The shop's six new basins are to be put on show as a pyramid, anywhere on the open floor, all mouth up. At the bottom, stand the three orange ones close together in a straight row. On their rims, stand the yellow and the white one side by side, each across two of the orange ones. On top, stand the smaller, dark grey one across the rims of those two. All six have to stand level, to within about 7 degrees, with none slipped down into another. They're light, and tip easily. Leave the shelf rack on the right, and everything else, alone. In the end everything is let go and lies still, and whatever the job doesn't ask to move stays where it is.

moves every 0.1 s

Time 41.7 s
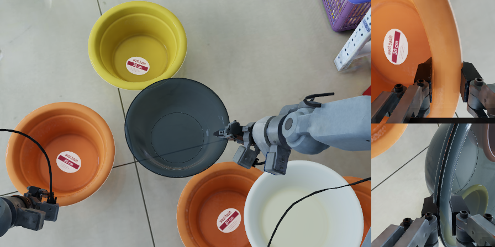C572 R521797339442578521422439512010e596654304 L411834304518594530481533408024e381721203

R512464495e521473478 L507498487500512500490
R512464496 L508499486500512500490
R515467495500501501491 L507500487500513500490
R519470493 L508500488500513500490
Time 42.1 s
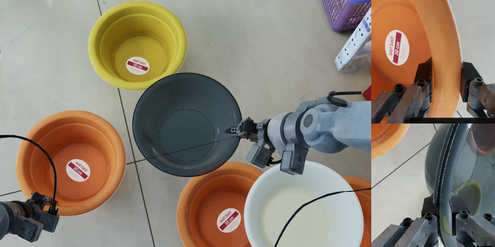C572 R528783336442578522422438513010e605643294 L414833298523594526462533413024e378716203

R520473493 L506499490500512500490
R522477494501501500491 L508499488500514500490
R524481493 L510499487500517500490
R526486492500502501491e521492474 L514499486500518499490
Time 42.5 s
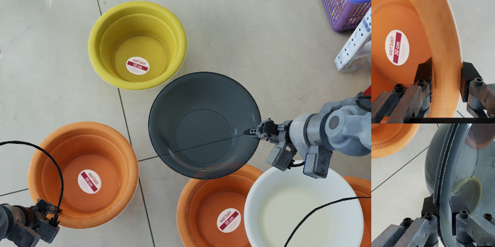C572 R537776333443579523422439514010e611636286 L417834293528594520447533422024e376713204

R526489492e521495474 L515498489500518499490
R527493493 L517498488500518500490
R526494493 L520498488501518500490
R527495493 L524498486501517499490
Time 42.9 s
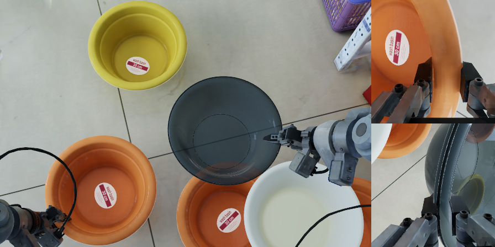C572 R550773329442579522422439515010e619635276 L424834287532594512426533441024e375712207

R528496494 L526498485500515499490e496495511
R529497495501502501491 L517498492500509500490e495493512
R529497496 L507498498500503500490
R528497495 L501498502
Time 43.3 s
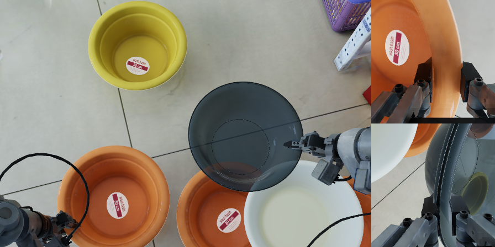C572 R562773325442578523423438515010e624634269 L429834283534594508421533449024e374711210

R529497495 L501498501
R527497496e510500481 Le496493507
R523497497500502500491e509501484 Le495492508
R517497499
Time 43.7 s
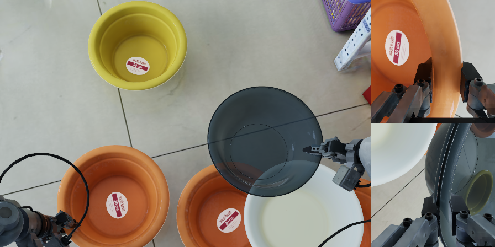C572 R572773322443579523423439517010e627634263 L429833284533594508421533449024e373709211

R509497501
R508497501
R508496500
R509497500 Le496493507
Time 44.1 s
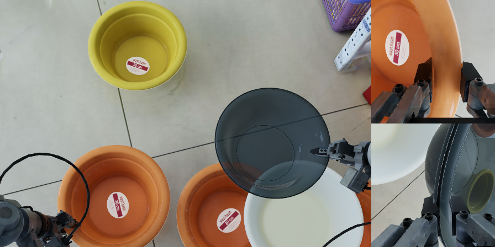C572 R576773321443579524423439517010e627634261 L430833284534594508421533449023e373709212

R507497501 Le496493508
R506497501
R506497501
R506497501
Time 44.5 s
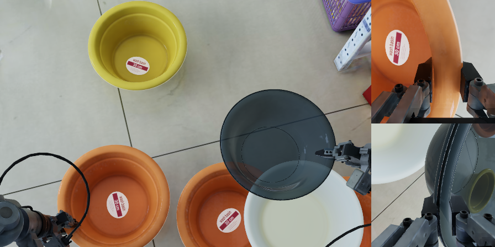C572 R579773320443579524423439517010e628633260 L430833284534594508421533449023e372708213

R504497502
R502497503
R500497503
R499497503
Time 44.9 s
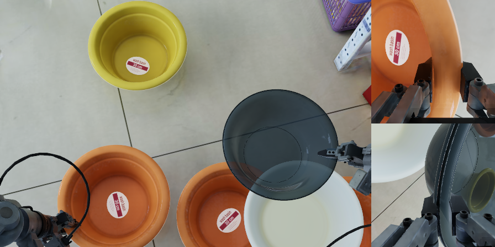C572 R580773320443579524423439517010e628633260 L430833284534594508421533449023e372707213

R499497502
R499497502
R499498502
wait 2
L501503500
L502506500
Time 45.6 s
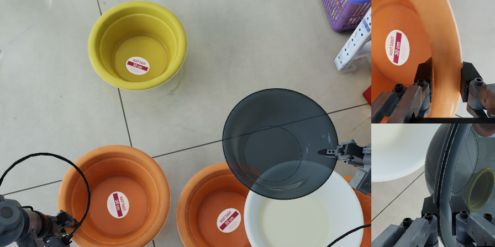C572 R579773321443578524423438517010e628633260 L430833284534594508421533449023e372708213

L502508500
L502508499
L502508499
L502506499e500501505
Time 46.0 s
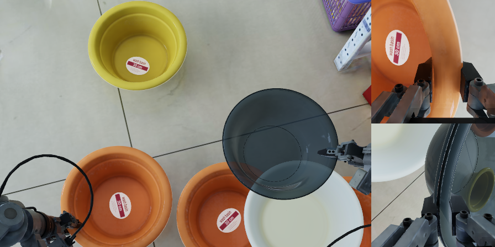C572 R579773321443578524423438517010e628633260 L431836284534594508421533449023e373710213

L500506500e499500506
L498507500
L498508500
L499506499
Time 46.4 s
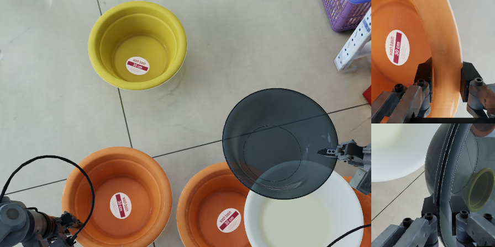C572 R579773321443578524423438517010e628633260 L431838284534594508421533449023e374711215

L500503499500500500532
L499501500500500500532
L499501500500500500527
L499502499500500500509
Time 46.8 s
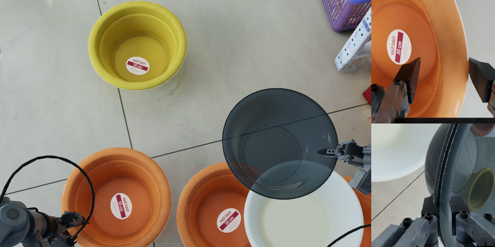C572 R579773321443578524423438517010e628633260 L431839284534594509421534449053e374711215

L498502499
hold
hold
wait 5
L495485498
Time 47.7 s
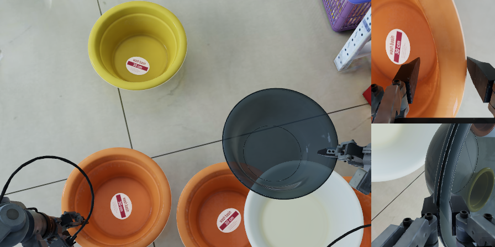C572 R579773321443578524423438517010e628633260 L431838283534594508421534449054e373710215

L490470497
L487459507501499501500
L491455514501497501500
L498469523502497501500
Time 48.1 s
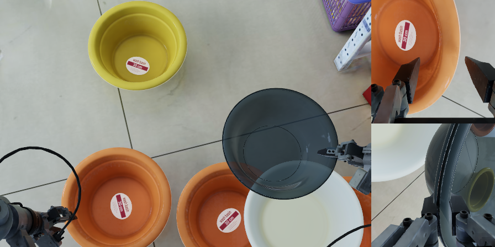C572 R579773321443578524423438517010e628633260 L426824286533594510422533446054e369698216

L504483529502497501500
L509493531501496501500
L507495535502496501500
L508497535502495501500
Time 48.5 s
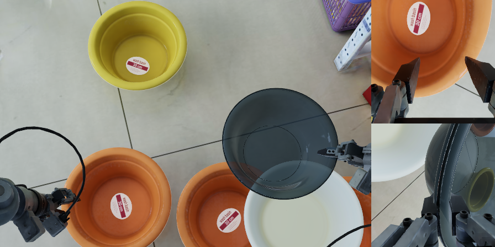C572 R579773321443578524423438517010e628633260 L429821298530594512424532443054e371706218

L507498534502495501500
L509498534502495501500
L507499533502494502500
L508499533502494501500
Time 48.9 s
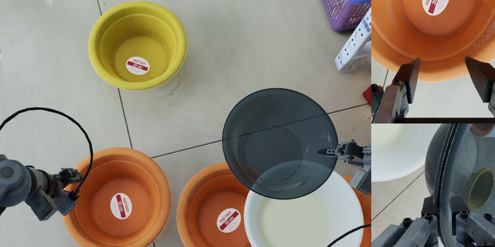C572 R579773321443578524423438517010e628633260 L432821311527595517428532438054e376717222

L508499532502494501500
L506499533502494502500
L507499532501495502500
L507500533501495501500
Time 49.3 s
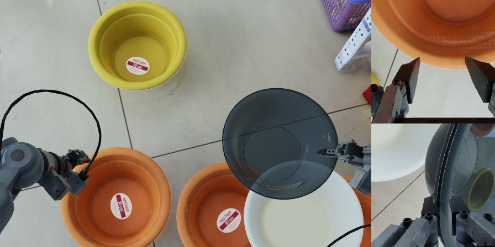C572 R579772321443578524423438517010e628633260 L435821324524595521433532433054e381726229

L507500533502494501500
L506500532502494502500
L507500531501494502500
L507499532501494502500
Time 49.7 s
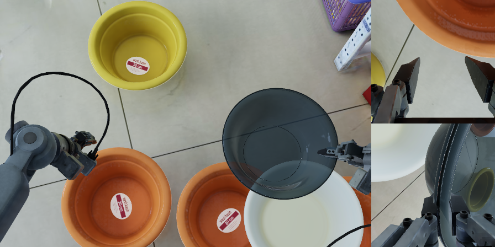C572 R579772321443578524423438517010e628633260 L438821336520595525438532428054e388733237

L507499532502494502500
L507500532502494502500
L507500531501494502500
L507500531501494501500
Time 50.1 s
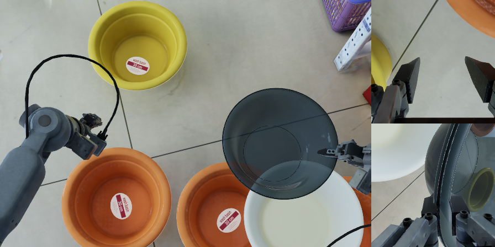C572 R579772321443578524423438517010e628633260 L441821347516595528442532425054e394737244

L507500532501495501500
L505501531501495502500
L506500532501494502500
L506500531501494502500
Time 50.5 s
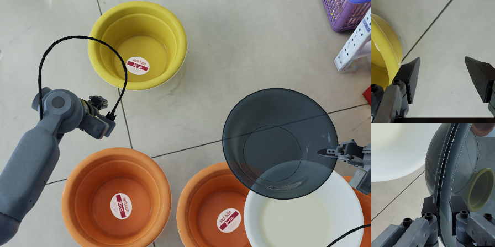C572 R579772321443578524423438517010e628633260 L444821362511594531448532421054e403740255

L506500531501495502500
L506500531501495501500
L506500531501495501500
L505500529501496501500
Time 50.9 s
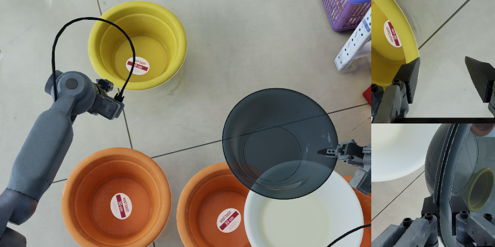C572 R579772321443578524423438517010e628633260 L447822374508594533453533418054e411741265

L504500524501497501500
L502500519501497501500
L501500511
L501500509
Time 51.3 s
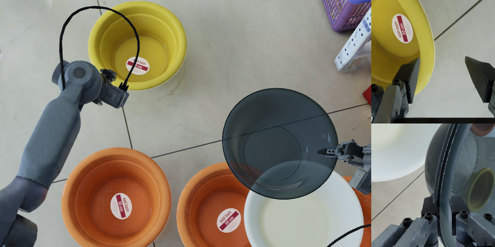C572 R579772321443578524423438517010e628633260 L449822381506594534455533417054e416740270

L500500510500499501500
L502499511
L502499509500499501500
L500499508
